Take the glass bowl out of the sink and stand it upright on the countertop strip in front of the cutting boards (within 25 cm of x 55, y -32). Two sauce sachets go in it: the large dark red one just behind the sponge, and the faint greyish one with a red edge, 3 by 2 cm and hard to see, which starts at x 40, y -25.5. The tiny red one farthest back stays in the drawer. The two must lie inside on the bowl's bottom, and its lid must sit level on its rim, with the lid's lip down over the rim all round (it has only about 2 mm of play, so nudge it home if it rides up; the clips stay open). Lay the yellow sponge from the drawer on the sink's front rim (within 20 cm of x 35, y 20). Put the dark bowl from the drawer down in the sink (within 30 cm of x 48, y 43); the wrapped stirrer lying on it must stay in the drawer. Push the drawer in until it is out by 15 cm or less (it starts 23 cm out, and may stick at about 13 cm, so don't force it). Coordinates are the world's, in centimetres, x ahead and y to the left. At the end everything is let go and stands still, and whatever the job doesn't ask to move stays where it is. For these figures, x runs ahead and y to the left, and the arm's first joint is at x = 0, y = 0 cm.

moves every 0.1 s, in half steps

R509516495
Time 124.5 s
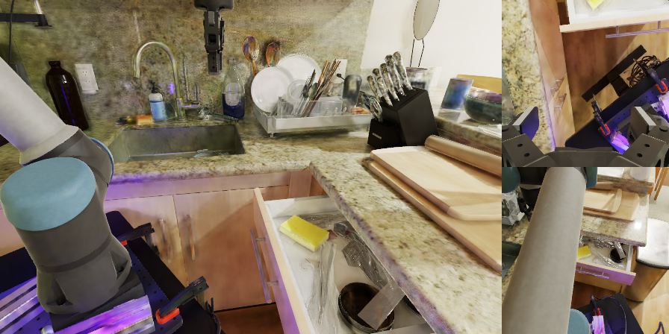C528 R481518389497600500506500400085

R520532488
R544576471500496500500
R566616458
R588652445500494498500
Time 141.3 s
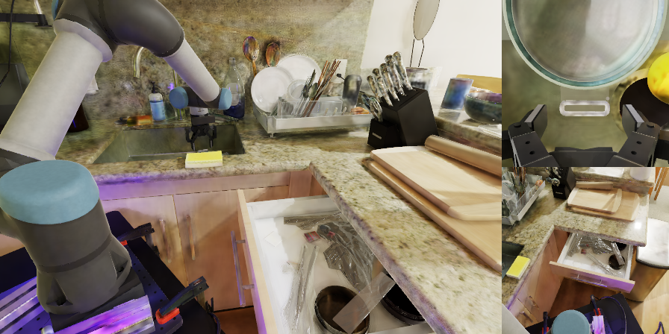C528 R443615513500600501410500457070

R502526496
R503516494
R503510494
R503506494
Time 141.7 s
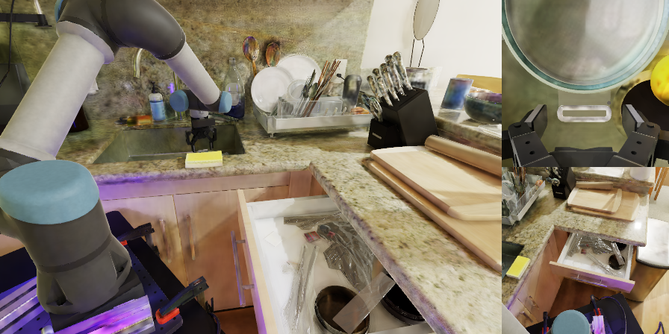C528 R443617512500600501410500457070

R502502496
hold
hold
hold
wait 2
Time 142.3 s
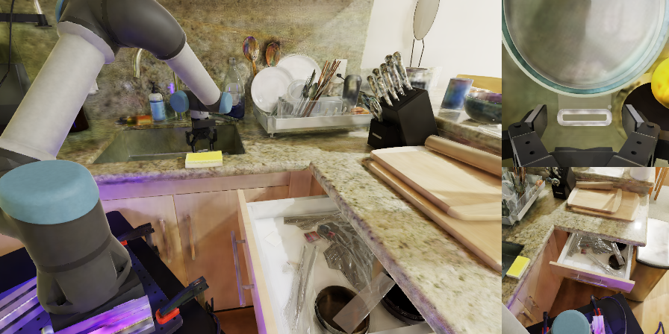C528 R444618512500600501409500458070

R500496500500500500460
R500496502500500500460
R500496502500500500460
R500496502
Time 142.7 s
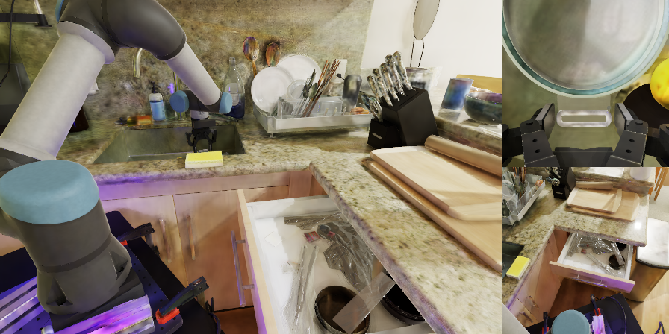C528 R444618512500600500409500458052

R500496502500500498460
R500496502500500498460
R500498502500500498460
R500498502500500500460
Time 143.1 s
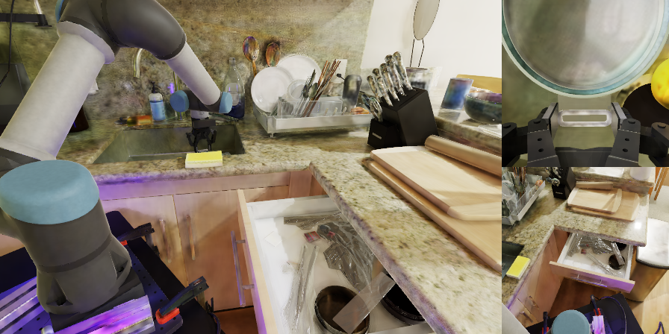C528 R444617512500600500409500458047

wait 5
R498484500
R498468500
R500426500
R500386500
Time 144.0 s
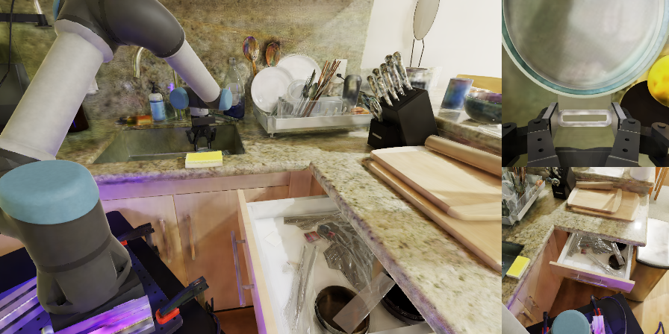C528 R444613512500600500409500458047

R505346495
R507316489
R528320455500486500490
R548334422500472500490
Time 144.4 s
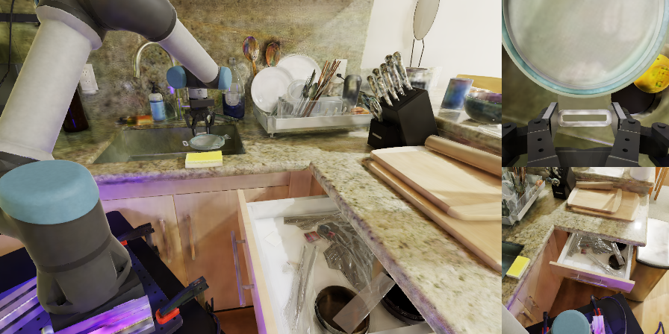C528 R444597511500600500410500457047

R578372377500436500490
R601408340500404500490
R619446312500386500490
R629472295500378502490
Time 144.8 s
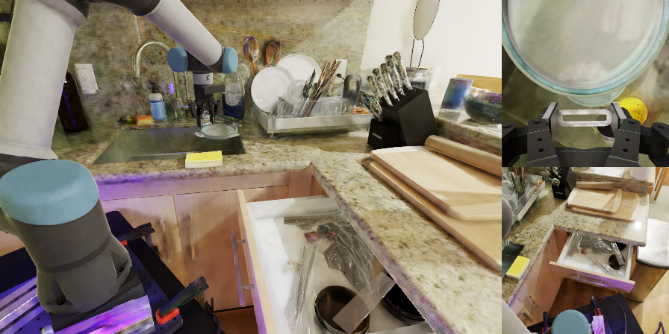C528 R455581494500600500430500429047

R633492285500376502490
R635502282500376502490
R635508280500374502490
R635510280500370502490
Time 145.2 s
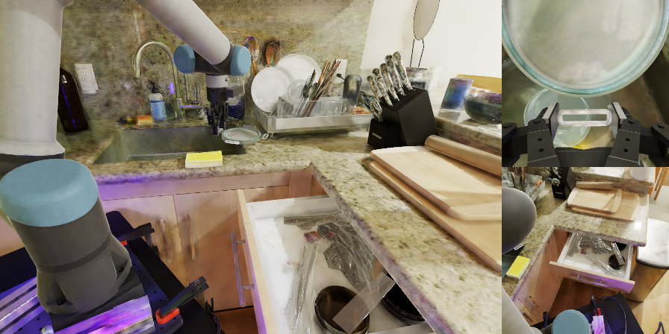C528 R471580469499600500474499403047

R630514291500372502490
R627516301500372502490
R611518331500402502490
R597522359500430500490
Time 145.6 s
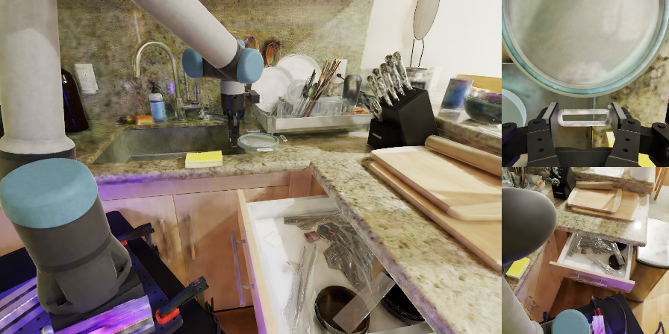C528 R485581447498600499523500403047

R577528403500458500490
R560536439500478500490
R541538467500490500490
R525540481
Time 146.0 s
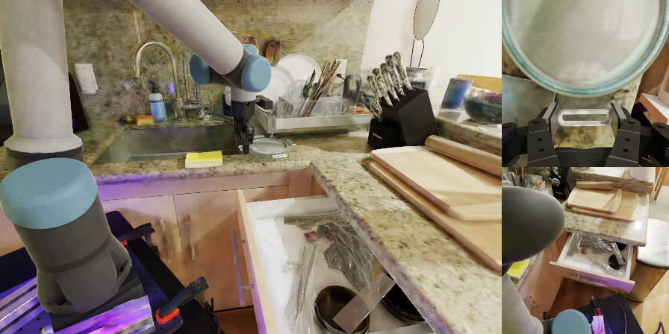C528 R493584438498600499536500407047

R513534490
R507526491
R503518492
R503514494
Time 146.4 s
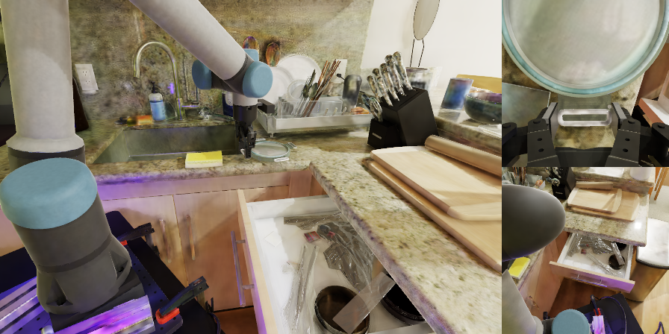C528 R494586438499600500536500407047

R503510494
R503510494
R501508494
R501506496
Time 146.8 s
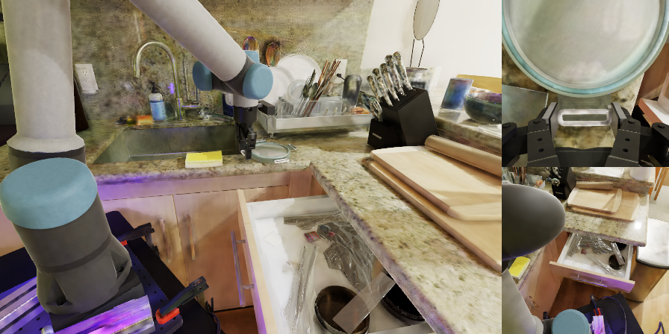C528 R494587437498600499536500407047

R501504496
hold
hold
hold
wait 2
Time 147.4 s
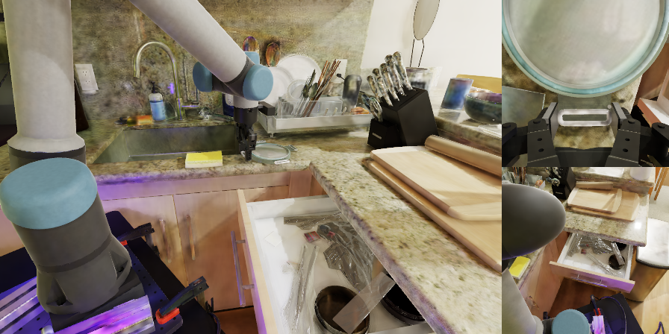C528 R495588437498600499536500407047

R500498502500500500514
R500498502500500500514
R500482502500500500514
R498466502498502500514
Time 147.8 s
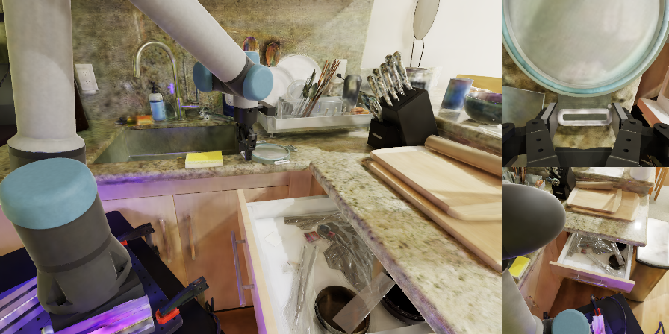C528 R494588437498600499536500407055

R485458526498502500512
R472452549
R445470596494508497500
R422488633491512495500
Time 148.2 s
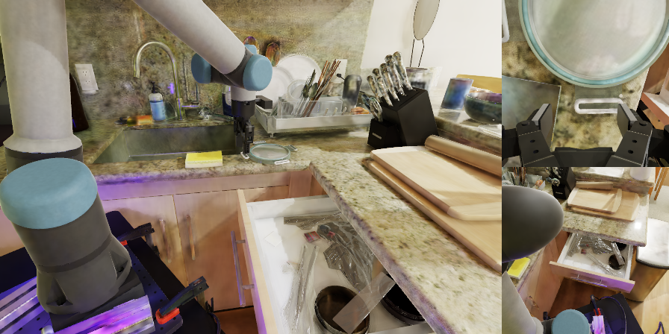C528 R491583442498600497534498406061

R404514665487514494500
R392532684487514494500
R384546693487514494500
R382554696487514494500
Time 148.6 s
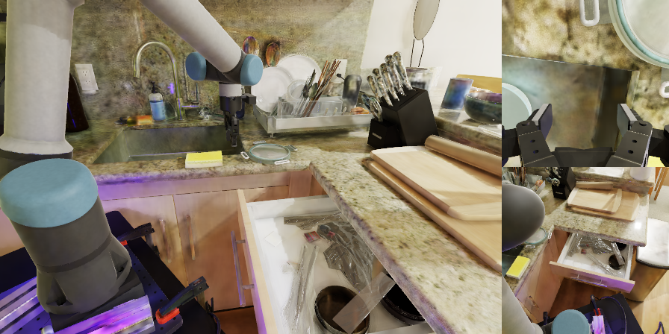C528 R480586462500600492528492404061

R380558698487514494500
R378562698487514494500
R378564698487514494500
R378568696485516494500
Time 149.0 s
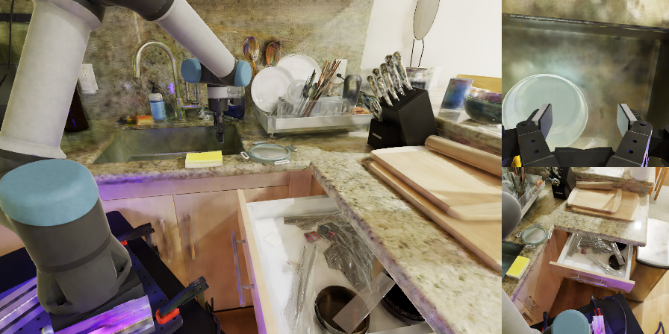C528 R466593485501599486522486404061

R386570679487514494500
R396574664489512494500
R418576622491510495500
R439578585494506497500
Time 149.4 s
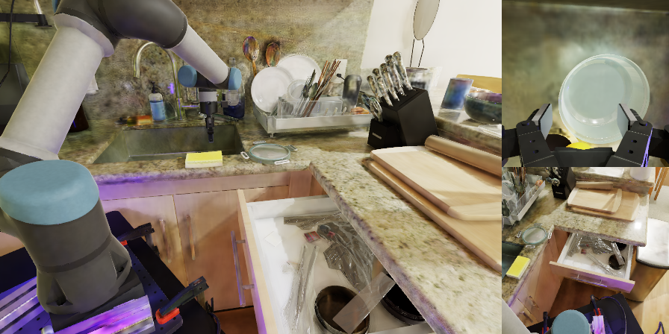C528 R455601503502598481517481403061

R461572549496504498500
R477566523
R487548510
R491532505
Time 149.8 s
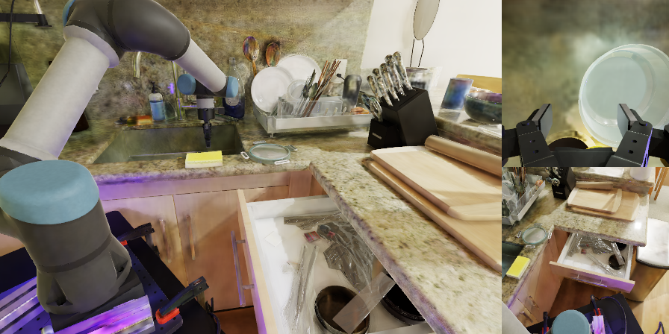C528 R451609509503598479515479403061

R494518503
R496510503
R496506501
hold
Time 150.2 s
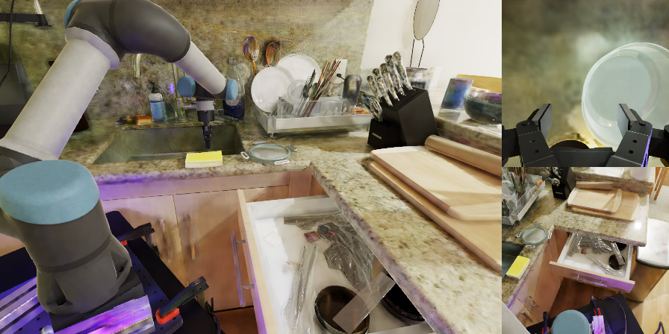C528 R451611509503598479515479403061

hold
hold
hold
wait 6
R502506498500500500477
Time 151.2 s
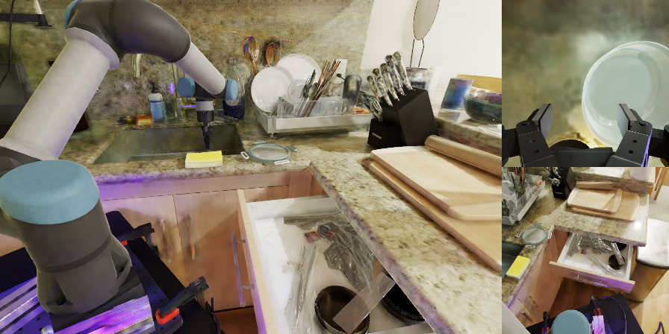C528 R450612509503598479515479403061

R502516496500500500477
R503528494500500500477
R503536494
R505544493500500500491
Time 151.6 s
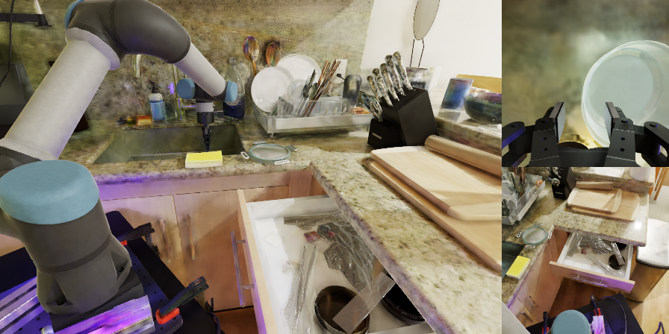C528 R450614509503598479515479403038

R505548491
R505548491
R505548491
R505538493
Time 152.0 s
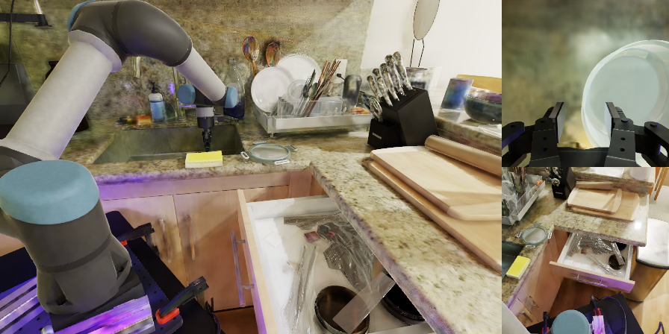C528 R450618508503598479516479403038

R505528495
R504518497
R504512499
R504508499
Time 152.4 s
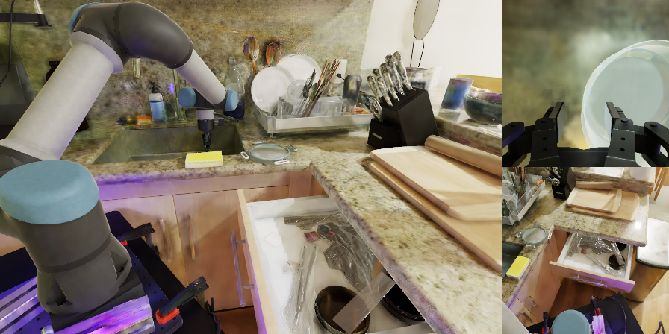C528 R451621507503598479515479403038

R502504498
hold
hold
hold
hold
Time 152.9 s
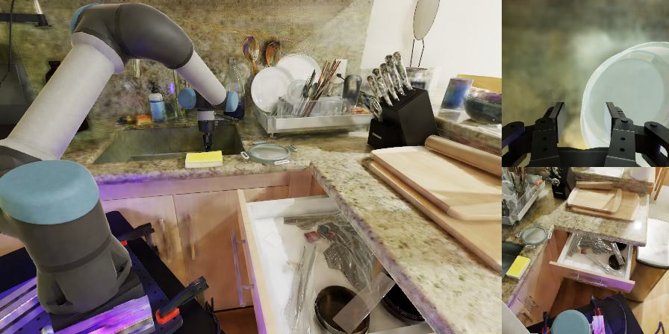C528 R451622507503598479515479403038

R500498502500500500462
R500498502500500500462
R500498502500500500462
hold
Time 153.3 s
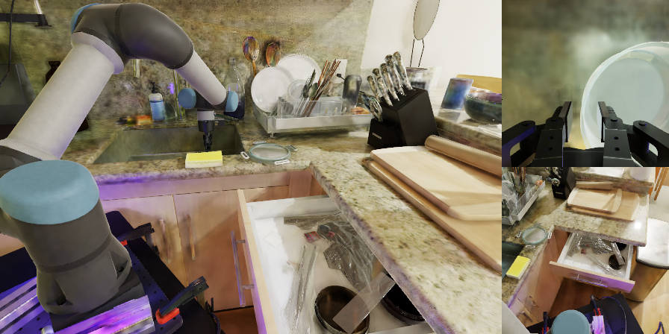C528 R451622507503598479515479403018

R500498502500500500475
R500498502500500500490
R500498502500500500493
R500498502500500500493
R500500500500500500493
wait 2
R500482498
R501462496
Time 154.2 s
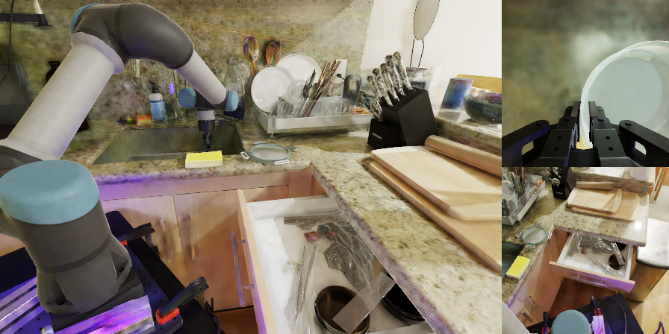C528 R451621507503598479515479404008

R508412485
R515364474
R525326461
R533300450
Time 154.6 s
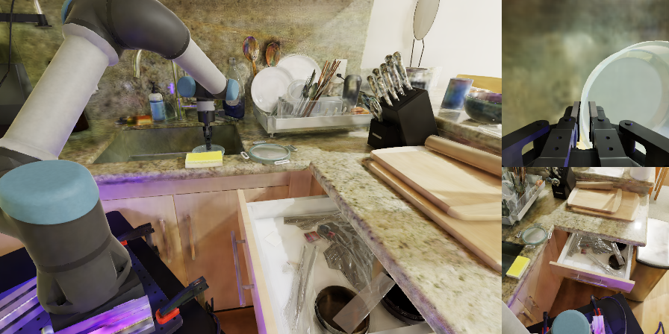C528 R452608505503598479515479404008

R556300429
R574306411
R606334385
R630358366
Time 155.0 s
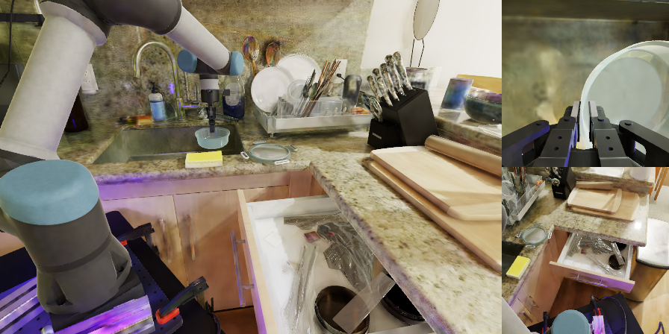C528 R461586495503598479515479404008

R652392350
R666418340
R675440335
R679454332
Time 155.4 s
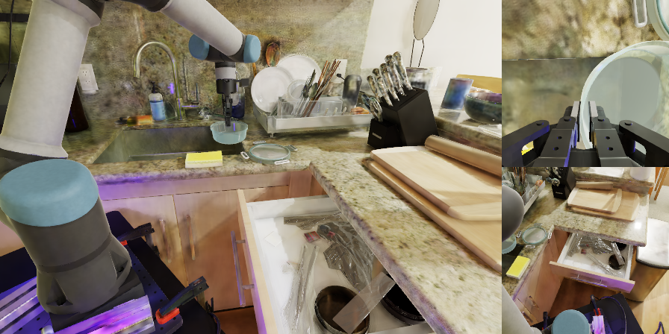C528 R480575477503598479515479404008

R681462330
R683466330
R683468330
R683468330
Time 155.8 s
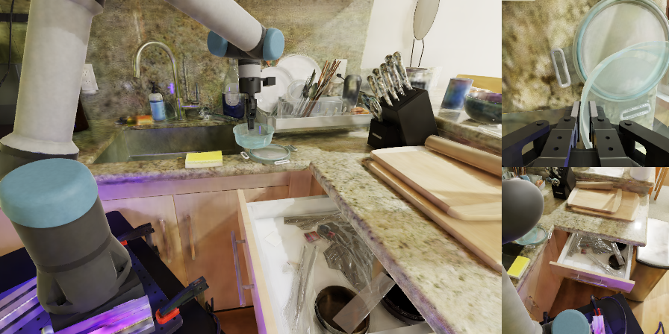C528 R499571460503598479515479404008

R683468330
R684468328
R684470328
R684470328
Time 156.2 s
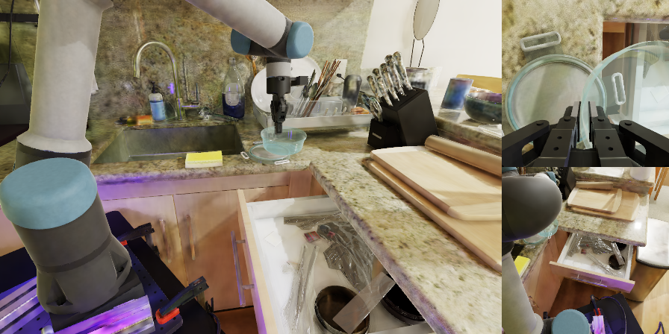C528 R524568438503598479515479404007

R683478330
R683484332
R673494345
R664508356
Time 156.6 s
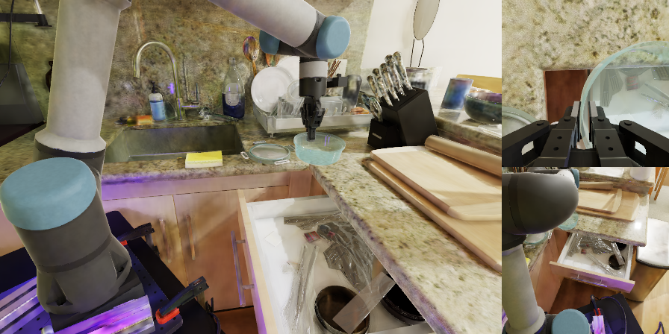C528 R543566421502598479515479403007

R650530370
R642550383
R628566396
R619574408
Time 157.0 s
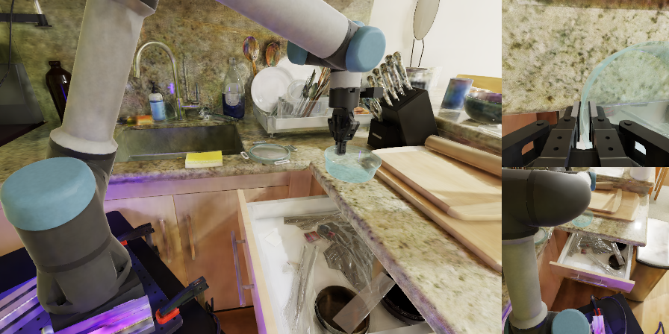C528 R561570406503598479515479403007

R592570429
R567562448
R543550467
R525542479
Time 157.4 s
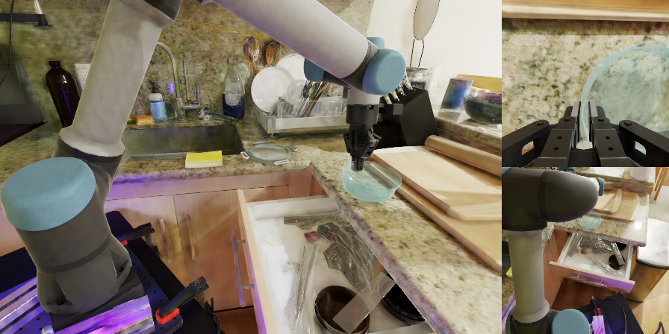C528 R571579398503598479515479403007

R516530488
R507520493
R505512495
R501506496
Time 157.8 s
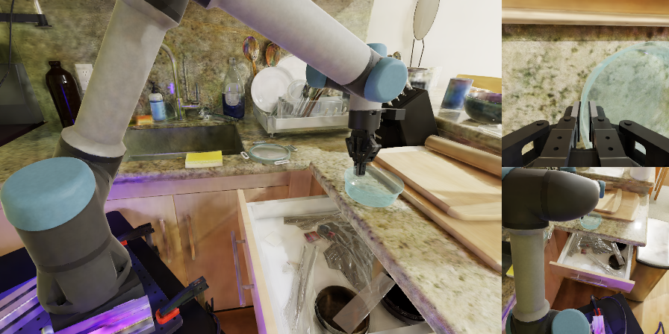C528 R573582397503598479515479403007

R501504496
R499504496
R499504496
R498504498
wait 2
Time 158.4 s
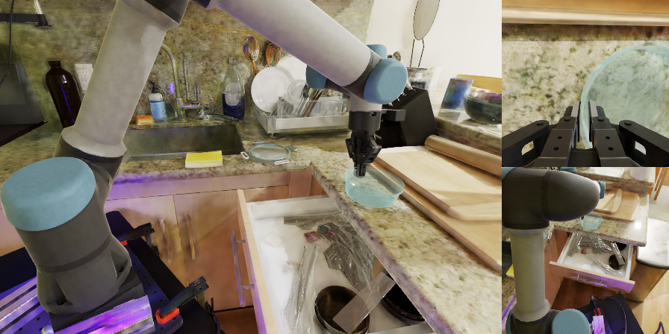C528 R573582397503598479515479403007

hold
hold
R500500500500502500535
R500498500500502500535
R499480504500500498535
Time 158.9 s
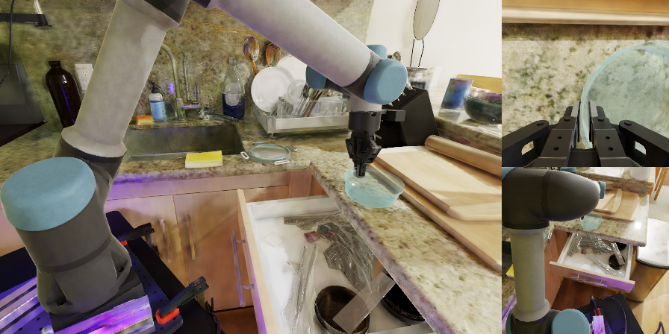C528 R573582397503598479515479403007

R499460510502500498535
R481434504504498497524
R466412500507496493509
R421414472514490486500
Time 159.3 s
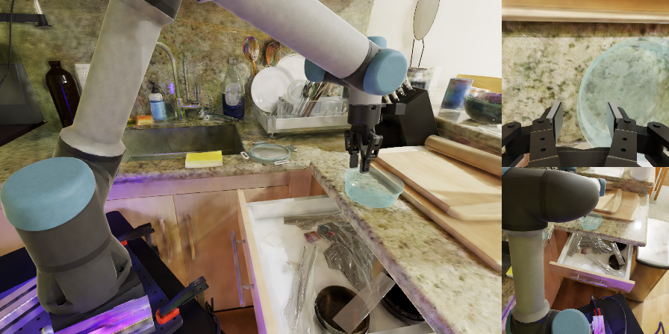C528 R571577396504598480515480403042

R380426444523484479500
R346456415528480473500
R322484396532478470500
R330528397532478470500
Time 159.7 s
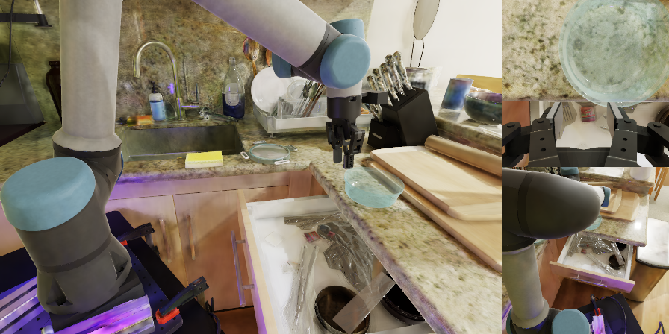C528 R555571388514599491521488403042

R343564403530480470500
R382604426523484475500
R418630447519486480500
R457648470514490486500
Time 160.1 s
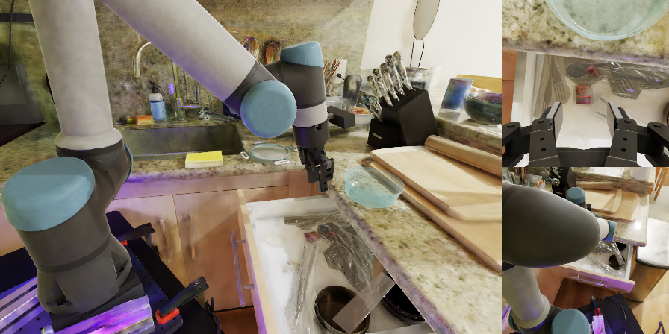C528 R539582378524597503527496404042

R485658488511492489500
R504660499509494491500
R514660504507494493500
R515632506505496493500
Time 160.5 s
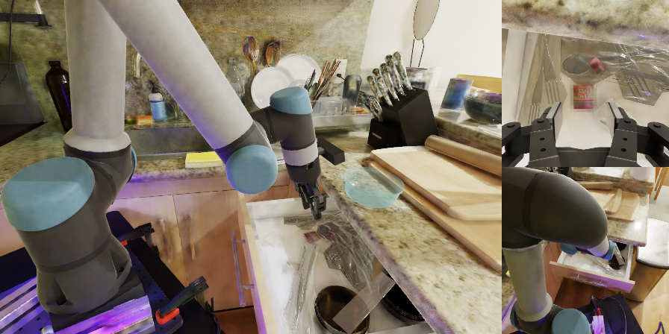C528 R539601377527596508529499404042

R513606506505496495500
R509570505
R506542503
R504522502
